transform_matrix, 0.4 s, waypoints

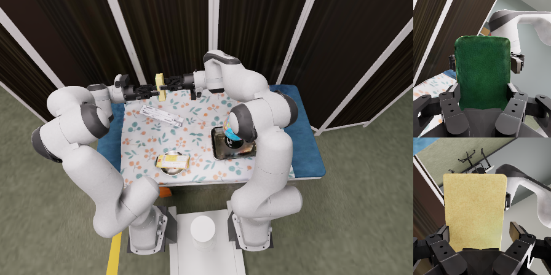R 565 162 333, -9 100 -1, -86 -7 51, 82. L 555 185 304, 8 -100 1, -86 -6 50, 62. Camera -188 -35 1235, 46 -1 -89, -3 -100 -1
right matrix: -0.508 -0.857 -0.092 0.565 -0.056 -0.074 0.996 0.162 -0.860 0.511 -0.010 0.333; gripper: 0.082
left matrix: 0.501 -0.862 0.077 0.555 0.045 -0.064 -0.997 0.185 0.864 0.503 0.007 0.304; gripper: 0.062

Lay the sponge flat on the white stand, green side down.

right matrix: -0.531 -0.844 -0.074 0.576 -0.047 -0.058 0.997 0.169 -0.846 0.533 -0.009 0.333; gripper: 0.060
left matrix: 0.500 -0.863 0.078 0.555 0.044 -0.065 -0.997 0.184 0.865 0.502 0.006 0.304
